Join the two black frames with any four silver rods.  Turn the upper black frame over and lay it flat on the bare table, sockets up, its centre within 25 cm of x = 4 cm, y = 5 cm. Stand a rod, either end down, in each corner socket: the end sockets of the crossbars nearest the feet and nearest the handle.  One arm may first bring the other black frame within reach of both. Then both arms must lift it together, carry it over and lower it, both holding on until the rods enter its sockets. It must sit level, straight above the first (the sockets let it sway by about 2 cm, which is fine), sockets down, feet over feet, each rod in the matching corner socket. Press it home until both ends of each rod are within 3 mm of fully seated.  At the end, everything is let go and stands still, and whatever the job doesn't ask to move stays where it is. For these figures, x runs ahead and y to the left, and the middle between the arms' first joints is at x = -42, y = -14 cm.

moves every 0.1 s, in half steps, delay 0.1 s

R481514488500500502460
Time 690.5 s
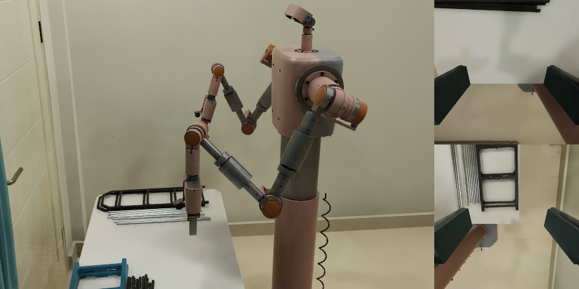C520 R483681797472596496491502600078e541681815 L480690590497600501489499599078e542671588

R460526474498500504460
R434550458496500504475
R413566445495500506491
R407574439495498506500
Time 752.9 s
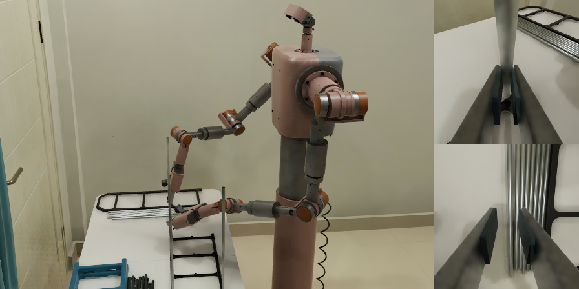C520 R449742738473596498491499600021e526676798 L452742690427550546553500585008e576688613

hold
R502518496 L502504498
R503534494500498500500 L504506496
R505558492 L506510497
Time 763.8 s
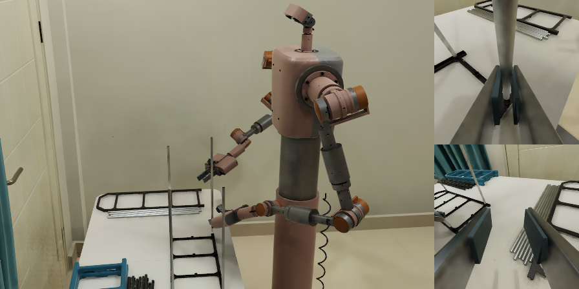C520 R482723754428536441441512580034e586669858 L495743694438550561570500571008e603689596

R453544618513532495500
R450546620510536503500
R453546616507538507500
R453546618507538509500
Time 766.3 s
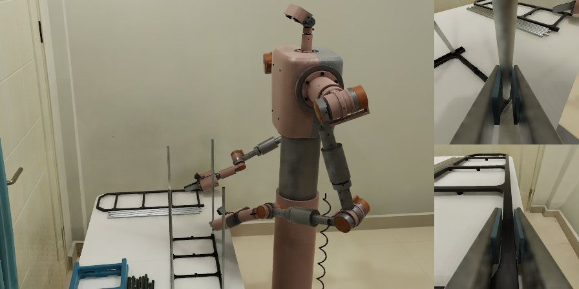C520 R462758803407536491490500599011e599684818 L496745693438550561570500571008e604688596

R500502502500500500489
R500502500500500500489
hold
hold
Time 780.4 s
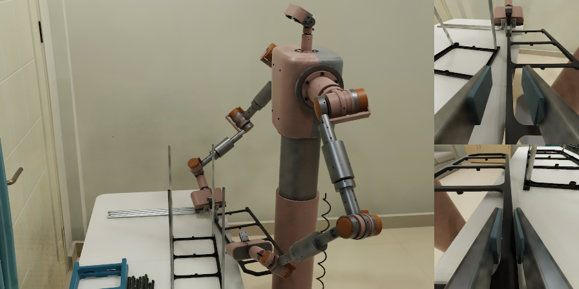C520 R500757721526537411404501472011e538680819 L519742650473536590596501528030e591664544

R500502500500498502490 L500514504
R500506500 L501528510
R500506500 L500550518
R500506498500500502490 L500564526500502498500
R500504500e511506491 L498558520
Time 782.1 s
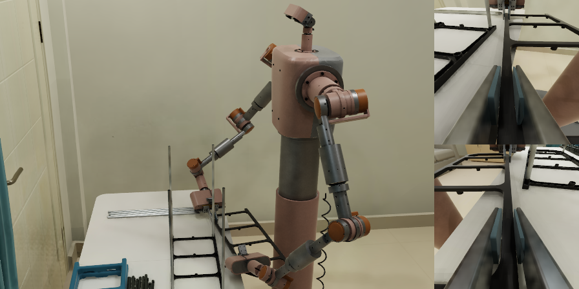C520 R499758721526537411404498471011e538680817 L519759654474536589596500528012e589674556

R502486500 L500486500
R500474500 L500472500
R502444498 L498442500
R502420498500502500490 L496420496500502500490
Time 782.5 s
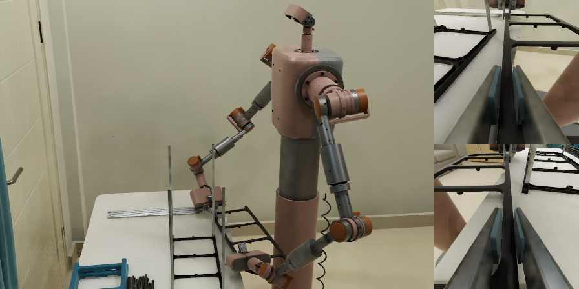C520 R499754721526537411404499471011e539680821 L519755654474537589596499528011e589672553

R505396494500504502490 L495394491500506500490
R505382492500506502490 L491380487500508502490
R505374490498506502490 L489374487500508502490
R507374491498506502490 L491374487500506502490
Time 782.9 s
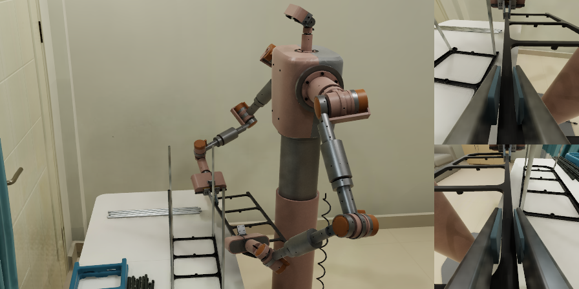C520 R500733720523538410403500475011e543677834 L518734652477537590597499525011e587660540

R505374490e492468560 L491374485500506502490
R505374490500506502490e481464554 L491374485500506500490
R505376492500506502490 L489372487500508502490e480424454
R505376490500506502490 L491374487500508502490e484424460
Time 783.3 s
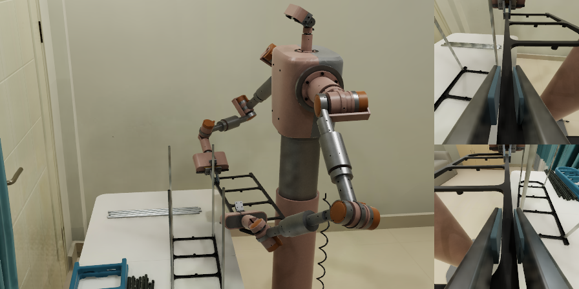C520 R501708718519537409402500479011e542671845 L516709649481537591598499521011e581644528

R505376488500504504490 L489374487500506502490
R505374488500506504490 L489372487500506502490
R505374490500506502490 L489372487500506502490
R505374490498506502490e456464516 L489374485500506502490
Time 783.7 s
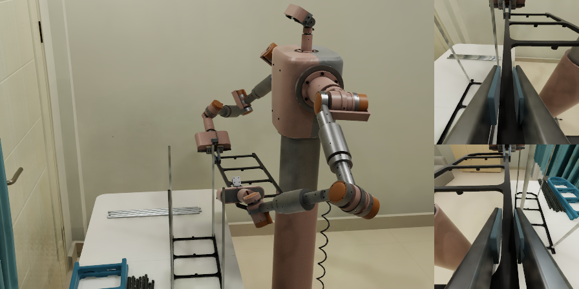C520 R502683715515538409401500484011e538666850 L514684646485537592599500517011e578627521

R501378488e449464507 L487376487502506502490e496432482
R501380486500504502490 L487378487500506500490e499440486
R490392479500506504490 L478392480500506502490
R480406474500504504490 L470406473500506502490
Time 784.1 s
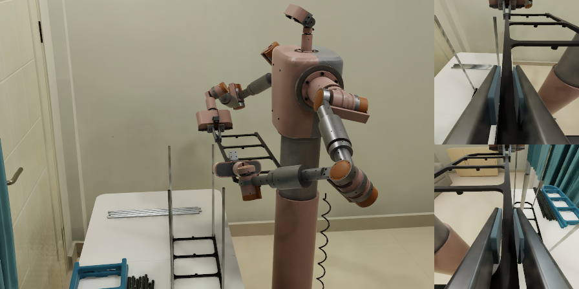C520 R502659713512537408401500488011e528660850 L511659643489537592599499513012e576613517

R467426465498502502490 L457428466
R458442458498502504490 L448442459500504502490
R445464449e453504427 L434462452
R433478443e458510416 L427478447
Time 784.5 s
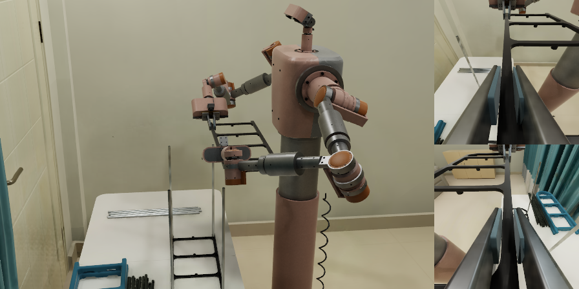C520 R495645705509537408400500490011e517656841 L502646636491537593600499510012e574608517

R424490436 L419492440
R420498434 L416498438
R416500434500502500490 L414500438
R418502434e466494414 L414502438
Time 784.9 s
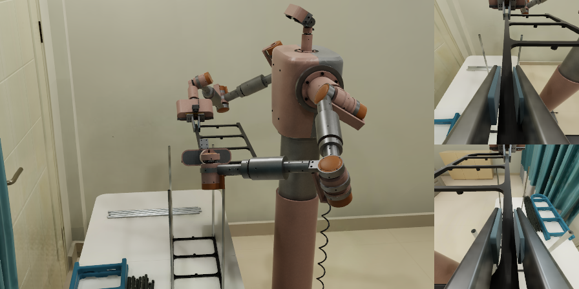C520 R480644693509537407400500490011e508656825 L486645624492537593600500509011e567612519

R418502434e471494409 L414502438
R416502434 L416502438
R424506438 L421504444
R429508445 L429506449
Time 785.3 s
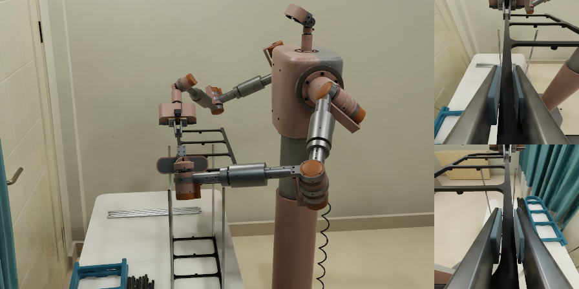C520 R463645680508537407400499491011e501654809 L470645611491537593600500509011e557617524

R455518464e498500442 L453516467
R476528480e512518457 L475526484
R491526491 L490526495
R498522498 L496522500
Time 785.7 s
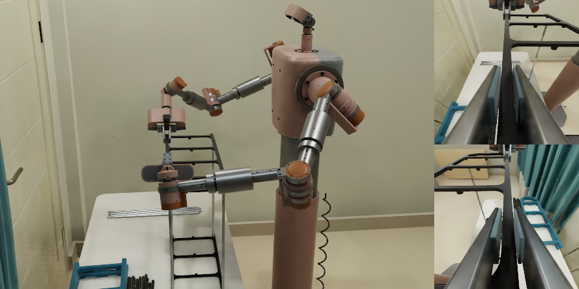C520 R455649674508537407400498491011e500652799 L461649604491537593600501509011e550619528

R500512500 L498512500
R500504498e507510493
Re507508493
hold
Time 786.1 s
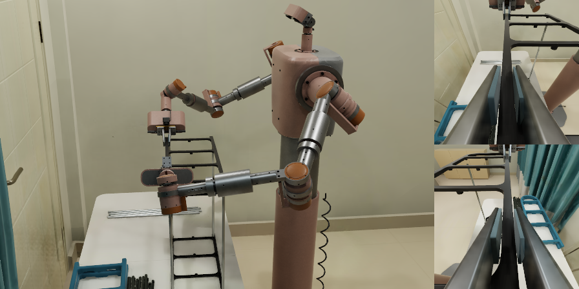C520 R455651674508537407400499491011e501654798 L461651604491536593600501509011e549620528

hold
hold
R500502500 L502502500500502498490
R504504500 L502504502
R506508503500502500490 L504508502
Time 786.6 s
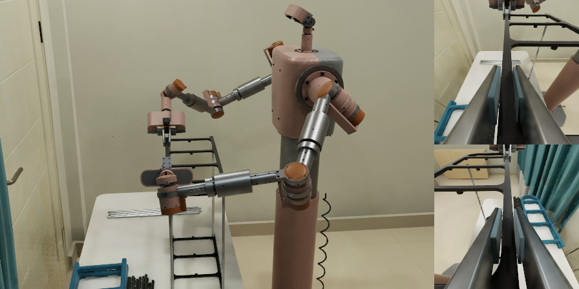C520 R455651674508537407400499491011e502655797 L461652604492536593600500509011e549621529

R506512503e519522492 L504512502500502498490
R504512500e519520486 L502510502
R502510500 L502508500
R500504500 L502504500
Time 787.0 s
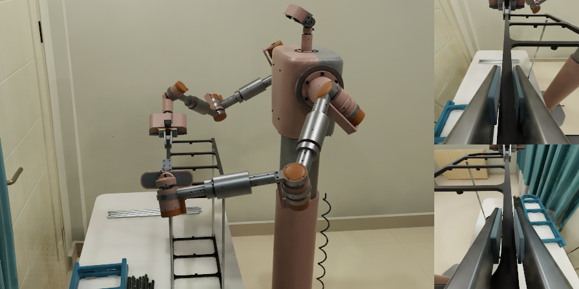C520 R456653674507537407400500492011e504657796 L461653604493537593600499508011e548621529

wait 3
R500506500 L502504500
R500510500 L502508500
R500512500 L502512500
R500512500 L500514500
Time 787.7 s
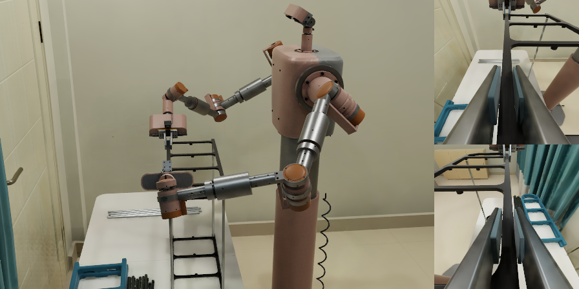C520 R456654674508537407400500492011e505658796 L461655605493537593600499508011e549622529

R500514500e513512487 L500514500
R500514500e513514485 L500514500
R500510498 L500510500
R500508500 L502508500
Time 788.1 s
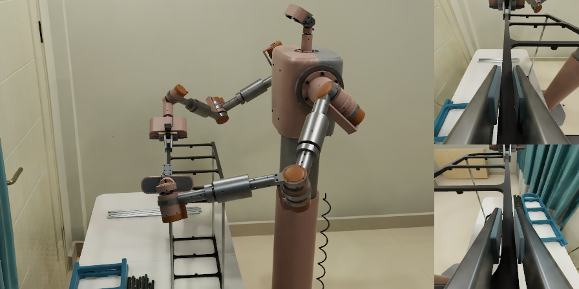C520 R456657674507537407400500492011e507660795 L461657604493537593600499508011e548623530

R500504500 L500504500
hold
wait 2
R500500500500500498522 L502500500500500500522
R500498500500500498522 L502498500500500500522
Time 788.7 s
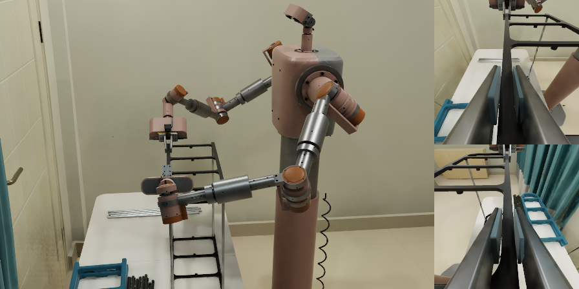C520 R456657674507537407400500492016e507660794 L461658605493536593600499508016e548623530

R500492500500500500511 L500492500500500502511
R500488500 L498486498
R499468506 L499466494
R501448512 L501450488
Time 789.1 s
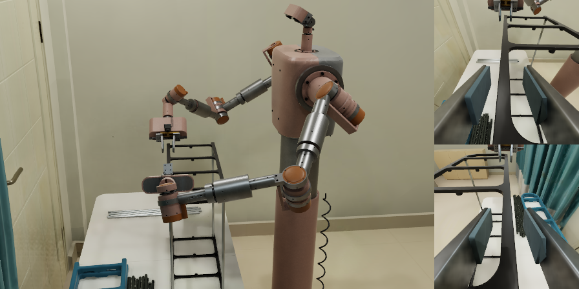C520 R456656674507537407400500492032e506660794 L462656605494536593600497508033e549622530

R497438534 L501440466
R495438554e490488521 L501438444
R492442564e492490525 L500442434
R494442564 L500444434
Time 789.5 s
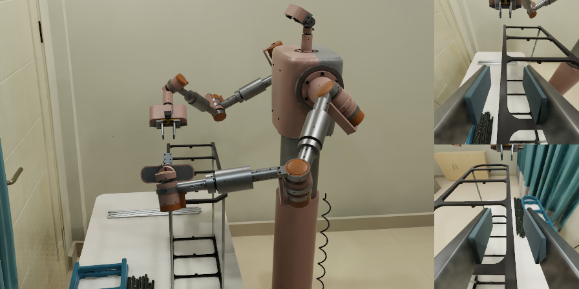C520 R456644680508537407400500492032e504657797 L463645598494536593600498507033e549617527

R495458548 L501460452
R495474532 L499472468
R498488516 L500488484
R499496506 L499498494
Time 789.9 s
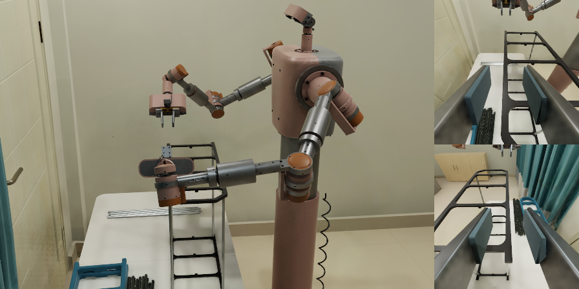C520 R455637689507536407400500492032e502655801 L463637590494536593600498507033e550613526

Re503504492
hold
hold
hold
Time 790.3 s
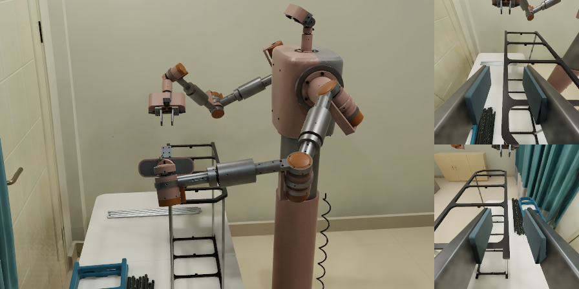C520 R454636690507536407400500493032e502655801 L463637589494536593600498508033e550613526

hold
hold
hold
hold
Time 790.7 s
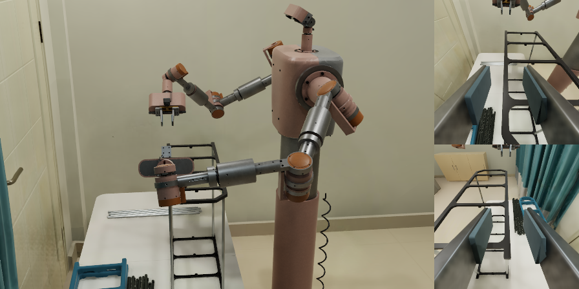C520 R454636690507537407400500492032e502655801 L463637589494536593600498508033e550613526

hold
hold
hold
hold
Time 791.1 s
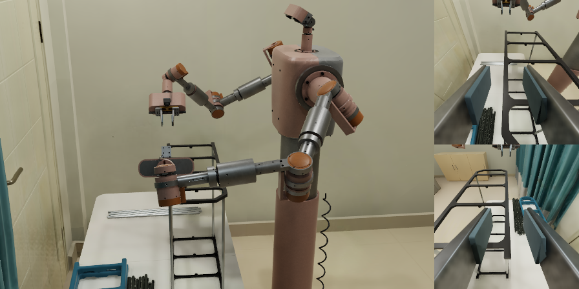C520 R454636690507537407400500492032e502655801 L463637589494536593600498508033e550613526

hold
hold
hold
hold
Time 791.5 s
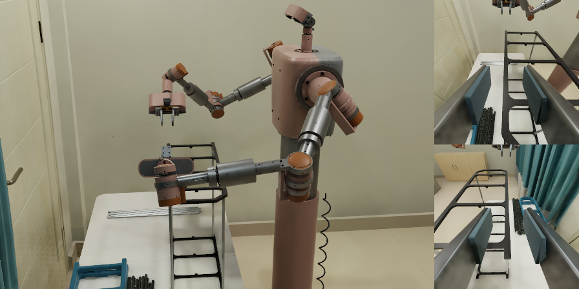C520 R454636690507537407400500492032e502655801 L463637589494536593600498508033e550613526

done
